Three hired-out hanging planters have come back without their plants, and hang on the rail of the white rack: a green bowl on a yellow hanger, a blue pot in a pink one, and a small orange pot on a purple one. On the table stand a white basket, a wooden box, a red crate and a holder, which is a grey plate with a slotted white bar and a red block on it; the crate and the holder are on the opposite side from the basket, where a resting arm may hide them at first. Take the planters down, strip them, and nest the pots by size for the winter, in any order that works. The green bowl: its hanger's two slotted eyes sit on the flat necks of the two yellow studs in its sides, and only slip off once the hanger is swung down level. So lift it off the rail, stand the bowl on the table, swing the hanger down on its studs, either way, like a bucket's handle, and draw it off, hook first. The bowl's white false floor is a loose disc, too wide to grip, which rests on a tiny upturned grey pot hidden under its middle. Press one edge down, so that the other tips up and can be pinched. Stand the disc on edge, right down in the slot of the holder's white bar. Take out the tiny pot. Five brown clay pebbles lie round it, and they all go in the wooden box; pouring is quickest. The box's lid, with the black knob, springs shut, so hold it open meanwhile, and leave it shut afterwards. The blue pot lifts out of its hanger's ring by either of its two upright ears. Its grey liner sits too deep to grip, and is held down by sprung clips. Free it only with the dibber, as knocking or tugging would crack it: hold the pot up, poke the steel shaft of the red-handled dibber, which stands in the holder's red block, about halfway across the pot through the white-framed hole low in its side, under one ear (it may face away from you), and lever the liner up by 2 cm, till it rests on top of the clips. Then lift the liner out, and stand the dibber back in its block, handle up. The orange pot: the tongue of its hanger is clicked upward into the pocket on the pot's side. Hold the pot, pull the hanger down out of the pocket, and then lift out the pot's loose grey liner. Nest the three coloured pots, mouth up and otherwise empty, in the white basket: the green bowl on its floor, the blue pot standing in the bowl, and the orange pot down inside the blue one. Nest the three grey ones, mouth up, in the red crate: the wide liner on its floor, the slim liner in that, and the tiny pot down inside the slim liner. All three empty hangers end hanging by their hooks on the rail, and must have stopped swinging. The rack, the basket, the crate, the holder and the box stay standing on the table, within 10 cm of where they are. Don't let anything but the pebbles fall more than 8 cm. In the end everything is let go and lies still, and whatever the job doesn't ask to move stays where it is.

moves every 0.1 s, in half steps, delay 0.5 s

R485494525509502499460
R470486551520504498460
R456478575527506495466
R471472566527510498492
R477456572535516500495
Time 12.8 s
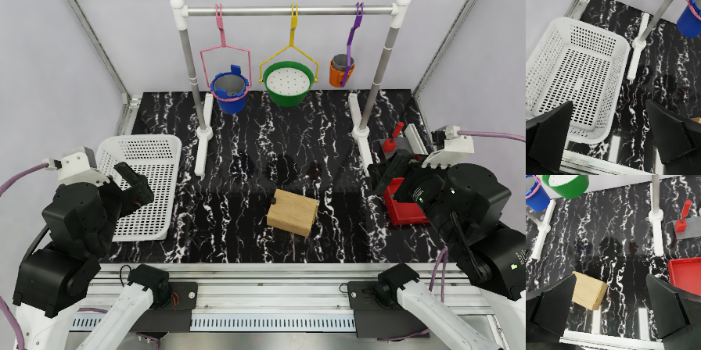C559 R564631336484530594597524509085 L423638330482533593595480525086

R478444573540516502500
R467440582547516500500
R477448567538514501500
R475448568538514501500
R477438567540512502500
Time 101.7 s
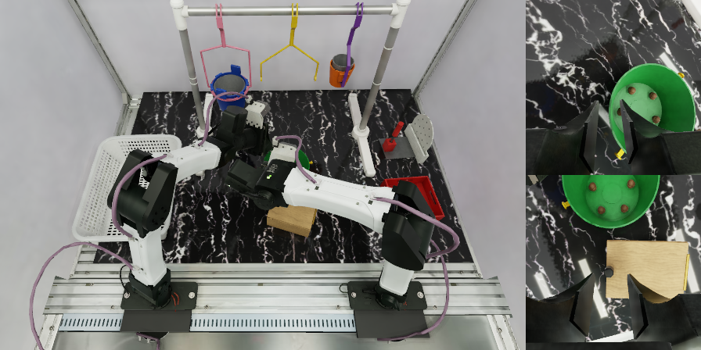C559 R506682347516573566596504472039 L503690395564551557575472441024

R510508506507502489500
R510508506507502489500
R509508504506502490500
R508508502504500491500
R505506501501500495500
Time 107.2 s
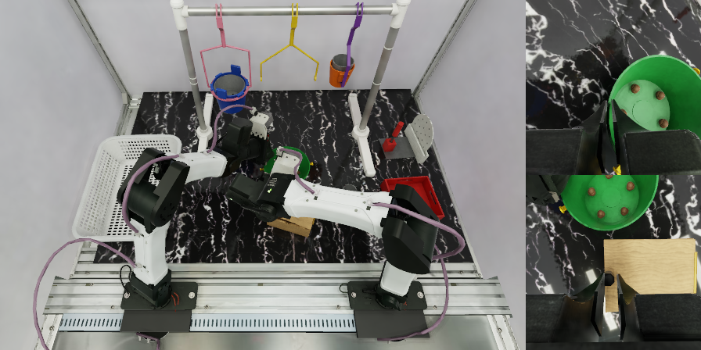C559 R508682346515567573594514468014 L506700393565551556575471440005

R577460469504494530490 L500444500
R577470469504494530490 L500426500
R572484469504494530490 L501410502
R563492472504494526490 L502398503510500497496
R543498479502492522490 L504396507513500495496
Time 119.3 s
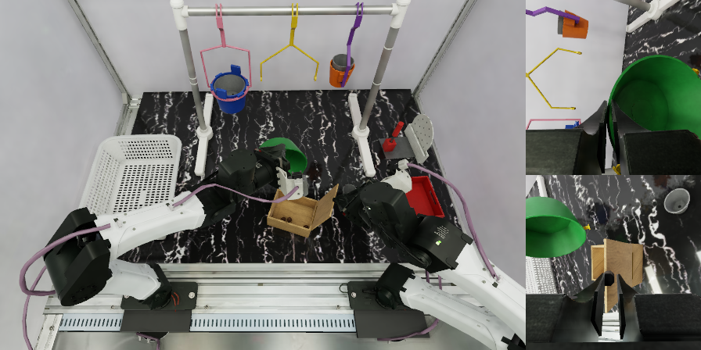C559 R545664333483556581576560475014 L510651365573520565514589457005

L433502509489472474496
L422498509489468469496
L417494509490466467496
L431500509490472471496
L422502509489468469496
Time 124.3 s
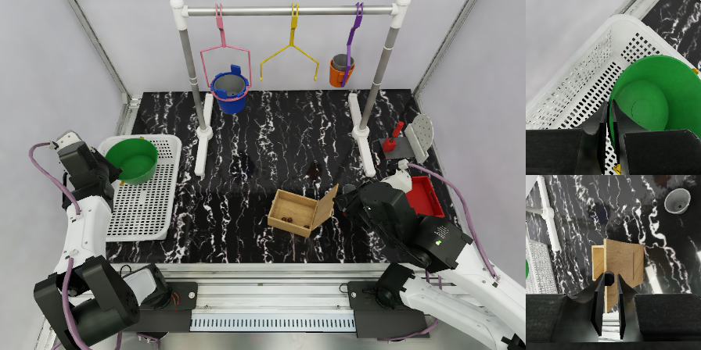C559 R545664333483556581576560475014 L385675363456550574576476561005

L496546509507500496496
L494534510507500496496
L496530509507498496496
L497524506504498495496
L498522504504498495496
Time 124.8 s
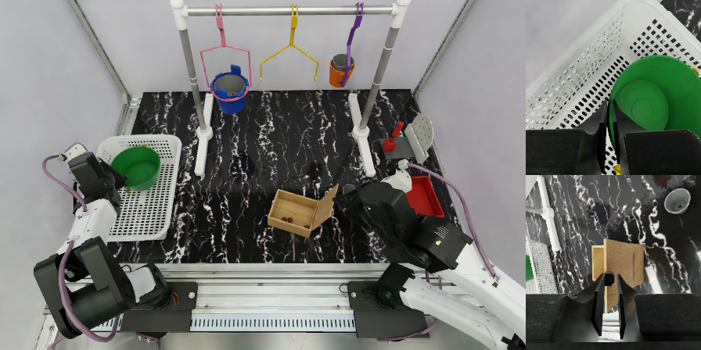C559 R545664333483556581576560475014 L384689363456553573573475563005

L499524503
L500530500
L500534500501500495496
L500532500
L500524500
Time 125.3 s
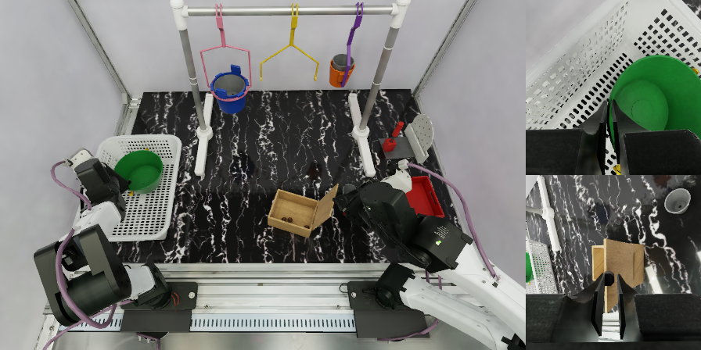C559 R545664333483555581576560475014 L384693364456551574574474562005

L500516500
L500512500
L500512500500498493496
L501514497499498494496
L501516497499498494496
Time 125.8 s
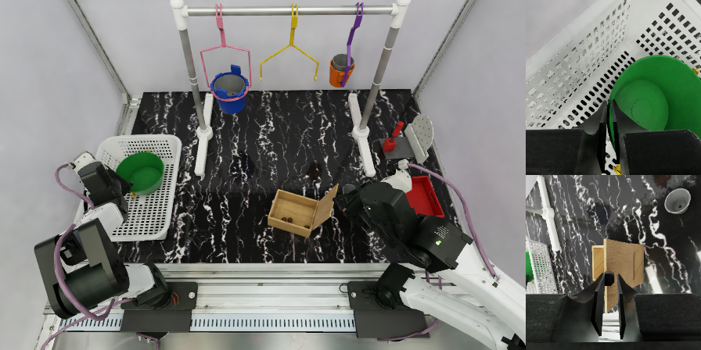C559 R545664333483555581576560475014 L384696364455550574574473562005

L501514497499500494496
L501510497
L502506499
hold
hold
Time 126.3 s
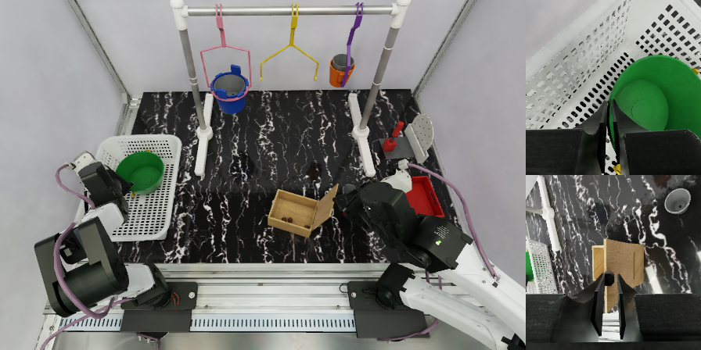C559 R545664333483555581576560475014 L384696364455550574573473562005

hold
hold
hold
R488498503497500495490 L500502500
R475494508497500490490 L500506500
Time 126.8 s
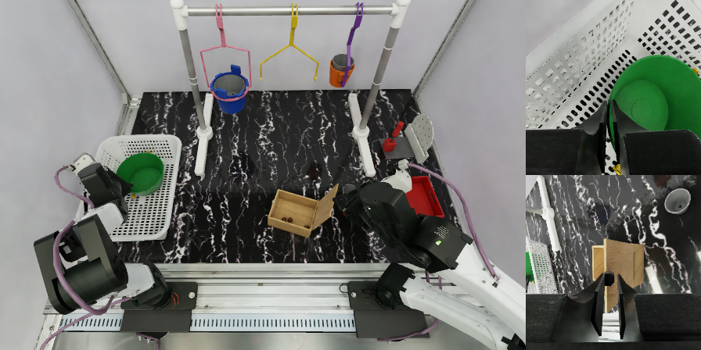C559 R545664333483555581576560475014 L384698364457551574573471562005

R455492515495502484490 L500506500
R444492519493502481490 L501506497
R434498523493504476490 L501506497
R428504524492504475490 L500504496
R455506515495504480490 L500504496
R455514515495504480490 L500506496498500501516
R455518515494504478490 L500506496497500499516
R440530520493504472490 L500504496497500499515
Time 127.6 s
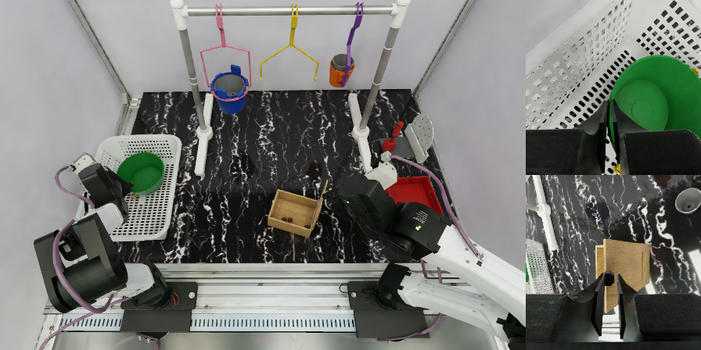C559 R536663337488560579581552474014 L384698365457550575573470562005

R430540523492504470490 L501504497
R438548521493504472490 L500476496
R446550518494504474490 L500448496
R454556516494504474490 L516424504499504503500
R457560514494504474490 L530398519504510507500
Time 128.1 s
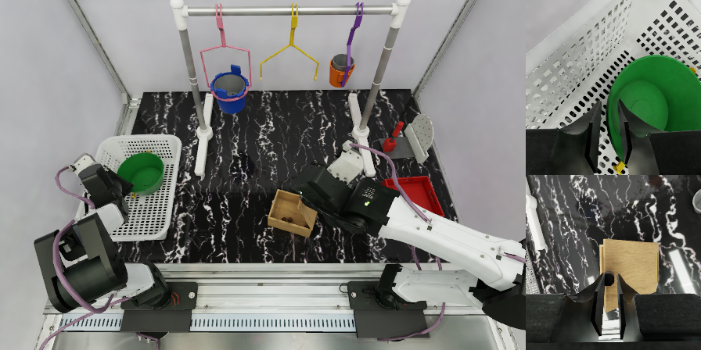C559 R525666340496564577587539472014 L384698365457550575573470562019

R469556511496504477490 L554412528506518510532
R479550508497504479490 L573436529503524510532
R488544503497504483490 L579454528502526511523
R494538501497504483490 L576452530503526512500
R496538500498504485490 L573444533507524517500
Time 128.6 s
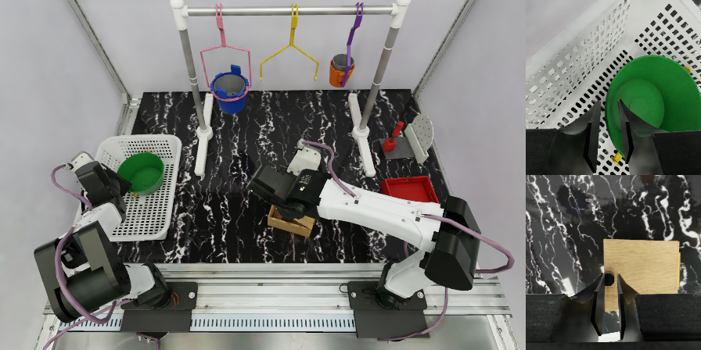C559 R511678345509569572594519470014 L385690365457549576573470561020

R497536499498504485490 L573436536510524517500
R501526497500502488490 L547444528511516514500
R503520498500502488490 L545440529511516514500
R505516497499502491490 L549436531514516515500
R505520497498502489490 L568426541515524517500
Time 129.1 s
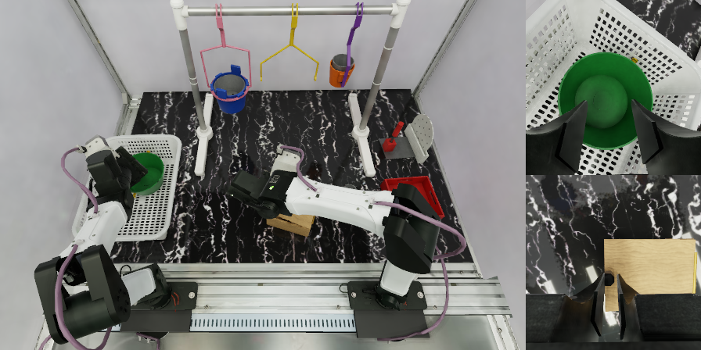C559 R506687347517570570595508469014 L401683370471546584585471545051

R505518497499502491490 L552436532514518515500
R505514497500502493490 L548434534515516514500
R507508496500502493490 L551436535515518514500
R507508496500502493490 L569428543516522516500
R507508496500502493490 L550436538514518512500
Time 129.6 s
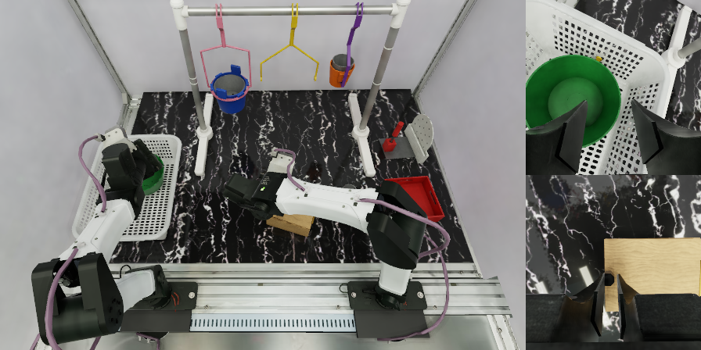C559 R506691347520570569595504469014 L413678375481541589592475531051

R507506496500502493490 L552438537515518514500
R507504496501502495490 L554440536515518514500
R507502496 L574434542518524515500
R507500496 L556438536516518511500
R508502498501502497526 L555436537516518511500
